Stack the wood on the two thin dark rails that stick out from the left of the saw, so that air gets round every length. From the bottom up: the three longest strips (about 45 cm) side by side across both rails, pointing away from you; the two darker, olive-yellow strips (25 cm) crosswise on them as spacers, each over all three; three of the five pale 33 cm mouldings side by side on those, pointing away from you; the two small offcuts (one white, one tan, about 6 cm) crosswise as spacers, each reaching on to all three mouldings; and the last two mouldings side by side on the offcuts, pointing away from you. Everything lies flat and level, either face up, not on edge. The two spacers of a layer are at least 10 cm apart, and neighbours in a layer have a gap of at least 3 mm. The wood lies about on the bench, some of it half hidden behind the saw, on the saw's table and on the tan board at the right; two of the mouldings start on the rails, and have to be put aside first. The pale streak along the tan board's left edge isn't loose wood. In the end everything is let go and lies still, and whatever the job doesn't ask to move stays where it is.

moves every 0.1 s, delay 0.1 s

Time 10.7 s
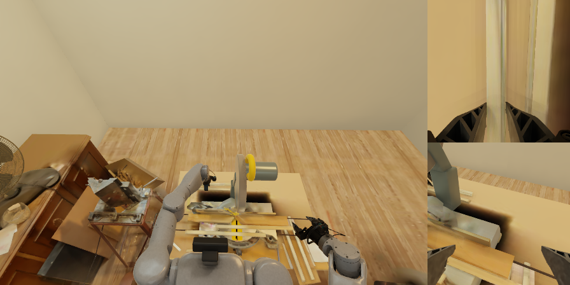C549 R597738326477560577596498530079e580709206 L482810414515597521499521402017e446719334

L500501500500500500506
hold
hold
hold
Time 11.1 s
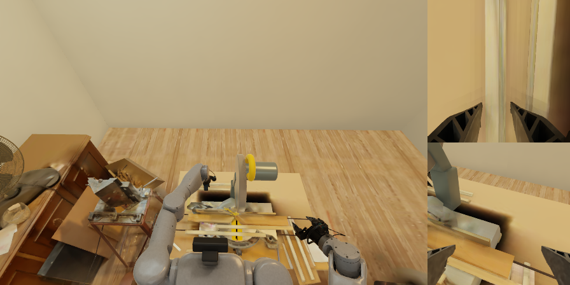C549 R597738326477560577596498530079e580709206 L482810414515597521499521402026e445718334

L499489500
L497478500500499500500
L482466503498492498500
L470462504497486496500
L461461506497483496500
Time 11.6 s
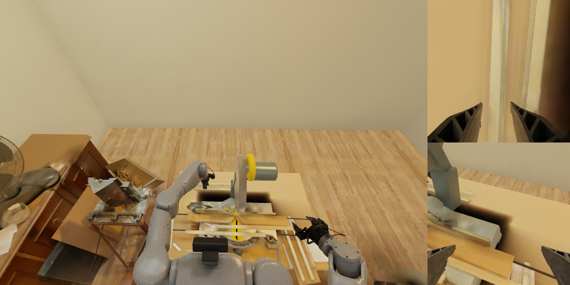C549 R597738326477560577596498530079e580709206 L477801414514597520507519402026e436714335

L462462504497484495500
L463463503497484495500
L462464502497483496500
L478478502499490498500
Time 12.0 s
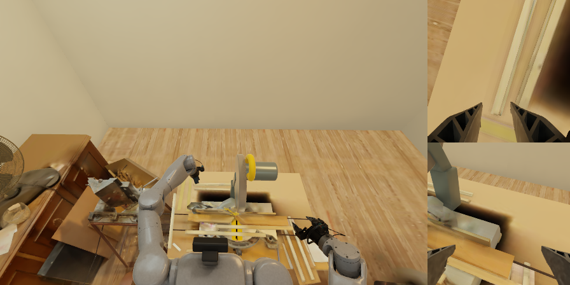C549 R597738326477560577596498530079e580709206 L462787414515597518531513406026e421708334

L494491502
L502498499
hold
hold
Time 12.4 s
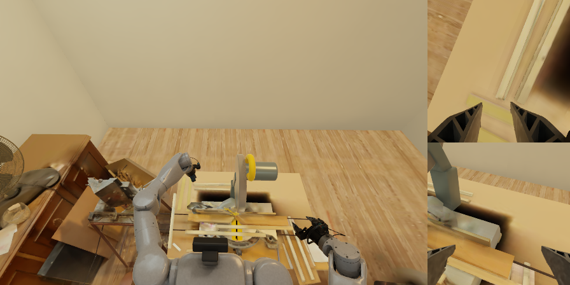C549 R597738326477560577596498530079e580709206 L458784414515597519537512408026e417706333

hold
L500498501e500499500
L501497503502500499500e497498500
L501495505503500498500e494496499
L501493505504501497500e490495497
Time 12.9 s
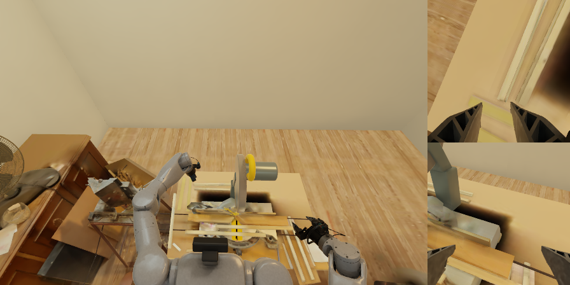C549 R597738326477560577596498530079e580709206 L459783415517596521537513408026e416706333

L501491506506500496500e487493496
L501490506507499495500e483491495
L499489505508499495500e482490494
L499488504508498494500e480489492
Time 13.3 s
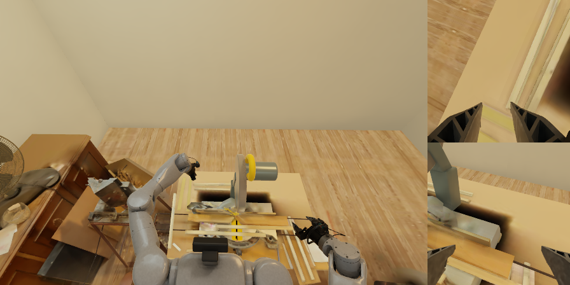C549 R597738326477560577596498530079e580709206 L460779418523593530539519410026e411703331

L498489501507496493500e479489491
L495489499507494493500e478488489
L493490495506492492500e476488487
L490492492505490492500e476488485
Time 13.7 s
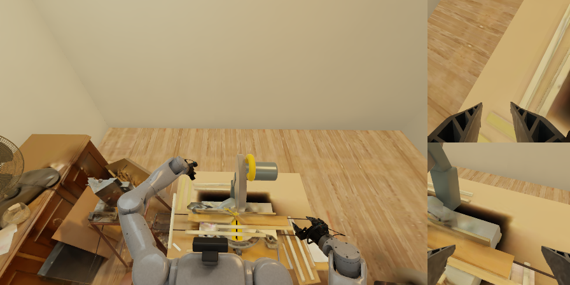C549 R597738326477560577596498530079e580709206 L459774418529586542548525416026e403698326

L486495489503488492500e476488483
L483497485502487492500e476489482
L479500481501484492500e476490480
L475504476498482493500e477491478
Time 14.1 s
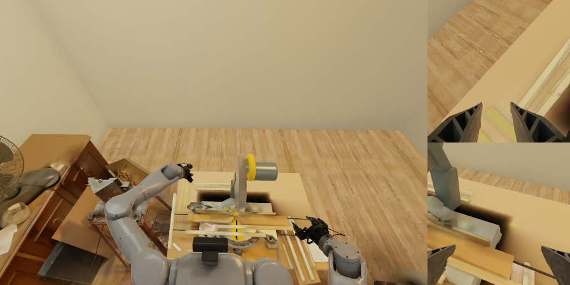C549 R597738326477560577596498530079e580709206 L454772414530579553567522429026e393694319

L473508471496481494500e478492478
L471511467495480495500e479493477
L470514461493479496500e480495476
L471516456491479496500e481497475
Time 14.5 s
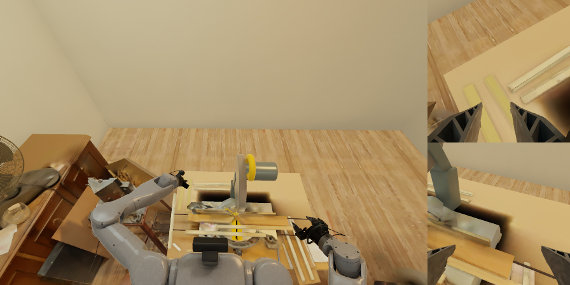C549 R597738326477560577596498530079e580709206 L443775401521580556586511451026e385691310

L474518452490480497500e483498476
L475519448488481498500e485499477
L479518446487482499500e487499478
L482515446488484500500e489500479
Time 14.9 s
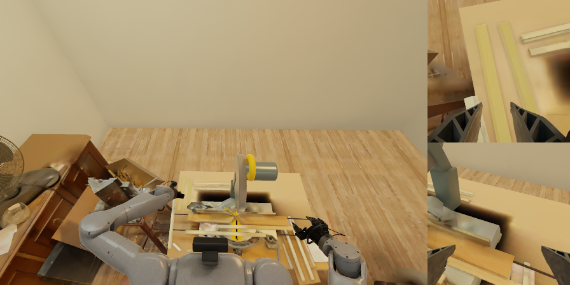C549 R597738326477560577596498530079e580709206 L433783381509588547598502478026e379690300

L487513447488487500500e490501481
L490511451488488500500e492502483
L493509457490490500500e494502486
L496507465492493500500e495502489
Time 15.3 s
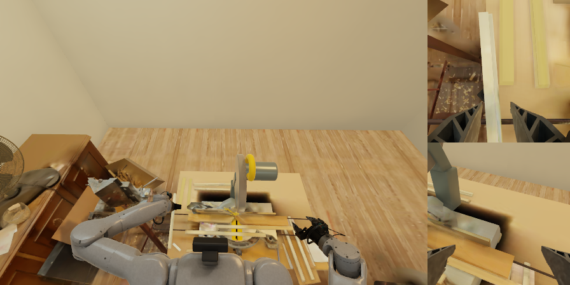C549 R597738326477560577596498530079e580709206 L428788360501595532600500497026e376691293

L497504474494495500500e497502492
L498502485496497500500e498501496
L500501494e499500499
hold
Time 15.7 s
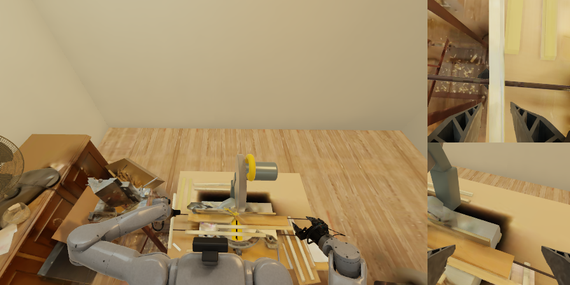C549 R597738326477560577596498530079e580709206 L427790350499597524600500504026e374691290

hold
hold
hold
L500502500500500500510
L500503500500500500510
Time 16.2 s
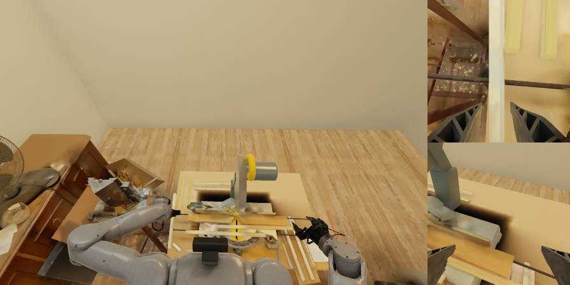C549 R597738326477560577596498530079e580709206 L428790350499597524600500504027e374691290

L500504500500500500507
L499505500
L499505500
L499505500
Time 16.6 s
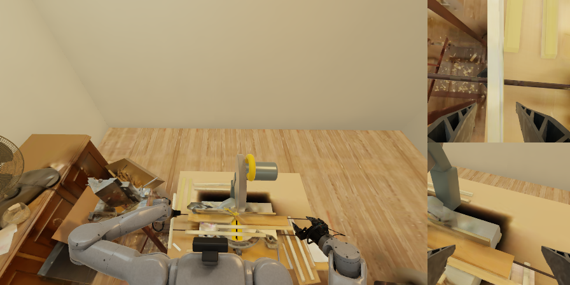C549 R597738326477560577596498530079e580709206 L428791350499597524600500504035e375691291

L499505500
L499505500
L499505500
L499505500
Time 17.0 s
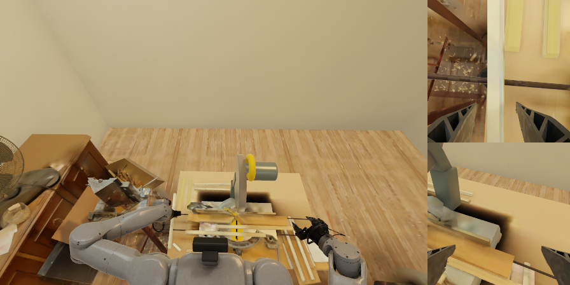C549 R597738326477560577596498530079e580709206 L428793350499597524600500504035e375691291

L499505500
L499505500
L499505500
L499505500500501500500
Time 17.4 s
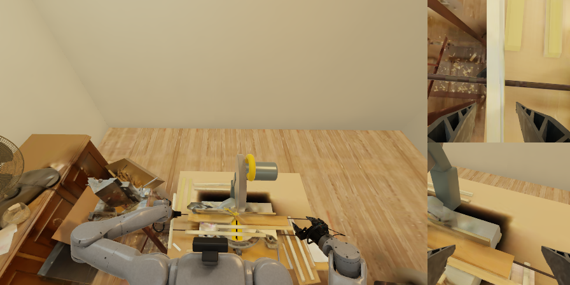C549 R597738326477560577596498530079e580709206 L428794350499597524600500504035e375691292

L499504500
L499503500
hold
hold
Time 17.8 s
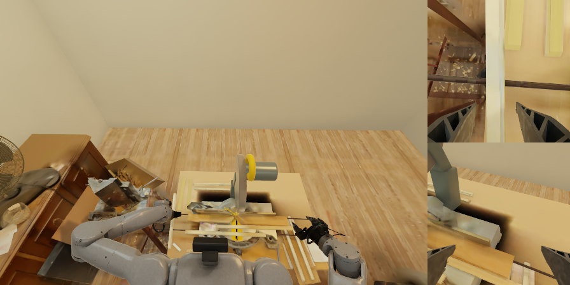C549 R597738326477560577596498530079e580709206 L428796350500597524600499503035e376692293

hold
hold
L499500500500500501464
L499500500500500500464
L500500500500500500479
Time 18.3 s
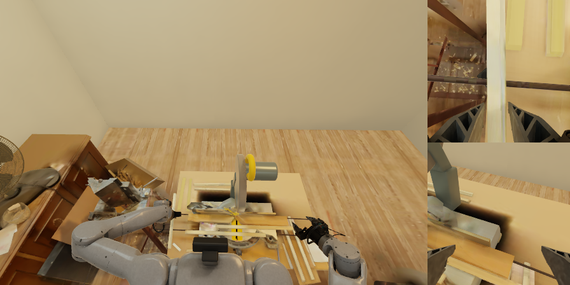C549 R597738326477560577596498530079e580709206 L428796350499597524600500503019e376692293

L500500500500500500484
L500500500500500500484
L499500500500500500484
L498488500501501499490
L497476499
L493475500504505494490
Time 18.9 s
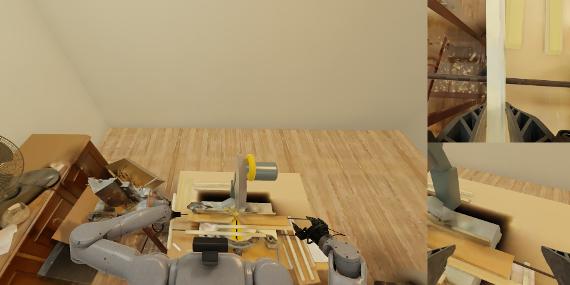C549 R597738326477560577596498530079e580709206 L427793349500597524600500502017e374692289

L489480500507510488490
L484483495507511488490
L485482493507512490490
L489479492507513492490
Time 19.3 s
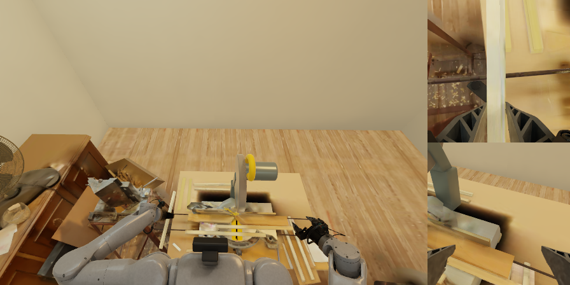C549 R597738326477560577596498530079e580709206 L423785348517594531598487484017e371698268

L490478490507514494490
L494477489506515497490
L495478487505515500490e503493477
L499478485504516502490e502485484
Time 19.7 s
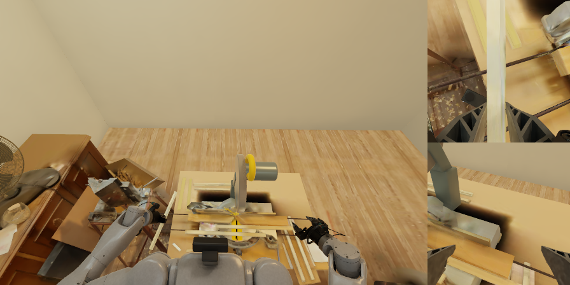C549 R597738326477560577596498530079e580709206 L420777343531589533590484460017e373704251

L500480483503517504490
L503480482502517505490
L505480483502517506490
L507480483501517507490
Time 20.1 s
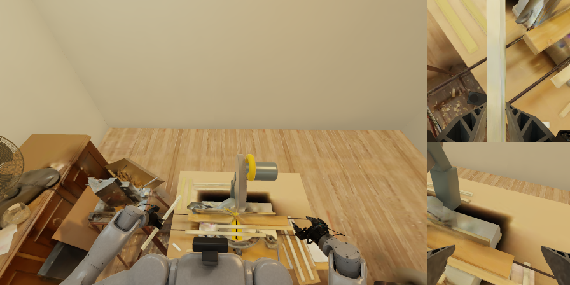C549 R597738326477560577596498530079e580709206 L422768336533590528578491438017e374699247

L508481483501516507490e499482500
L509482484500516508490e499482503
L509483482499517508490
L506489490500510505490
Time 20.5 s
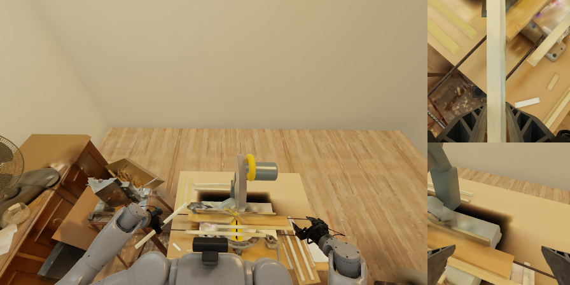C549 R597738326477560577596498530079e580709206 L425761329530593520561497421017e374693247

L502496498501503502490
hold
hold
L503501501500501500490e499500504
L512506502500503499490e497502513
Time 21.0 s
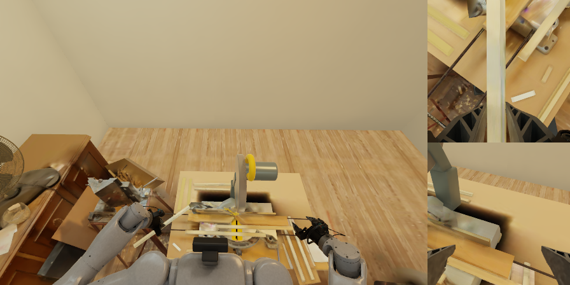C549 R597738326477560577596498530079e580709206 L426759328528594518557499418017e373693248

L525513502499507497490e495504525
L538520500498511497490e494505537
L547525496497513497490e496506548
L553528489496515497490e499507555
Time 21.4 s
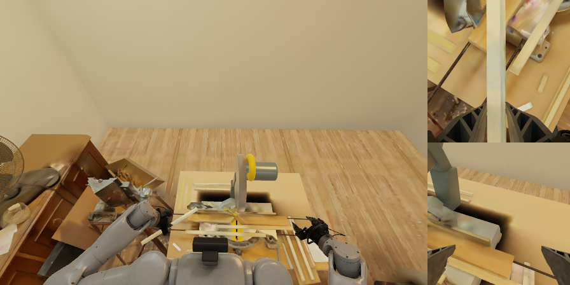C549 R597738326477560577596498530079e580709206 L437765329533593514548497412017e372694259

L555531482495516498490e504507560
L554534473495517499490e510506564
L548535466495517501490e516505564
L539533462495517503490e521503562
